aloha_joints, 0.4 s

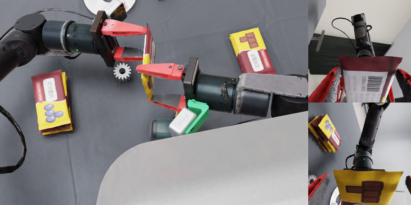R joints 13 139 -38 -91 -40 -14, 350 18 230, 42 88 -23, 27 12 95, 88. L joints -15 164 -128 -91 81 14, 434 15 207, -40 -89 22, 27 12 96, 66. Camera 156 57 785, 27 -6 -96, -22 -98 0
[-0.258, 2.860, -2.230, -1.584, 1.408, 0.243, 0.67, 0.223, 2.422, -0.659, -1.597, -0.693, -0.252, 0.89]

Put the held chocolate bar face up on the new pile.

[-0.258, 2.859, -2.230, -1.586, 1.408, 0.244, 0.25, 0.226, 2.412, -0.651, -1.591, -0.701, -0.239, 0.90]
